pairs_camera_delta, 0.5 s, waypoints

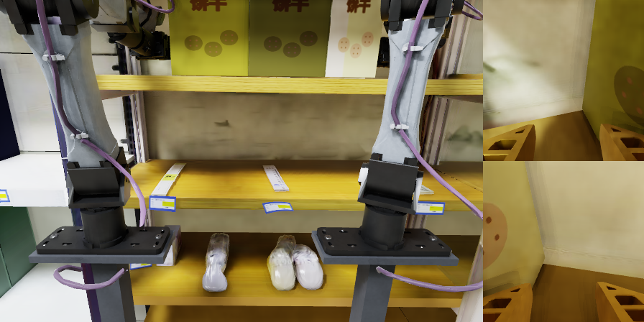R 373 -279 786, -25 -5 97, 97 -1 25, 40. L -218 -299 779, 25 -8 97, 97 7 -24, 42. Camera 272, 0 -96 -29

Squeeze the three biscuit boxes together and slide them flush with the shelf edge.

R: position x=-29 y=+6 z=-74 rotation rx=+1.7 ry=-4.0 rz=-0.2 grip=+1 | L: position x=+45 y=+23 z=-74 rotation rx=-0.6 ry=+11.1 rz=+1.3 grip=+1
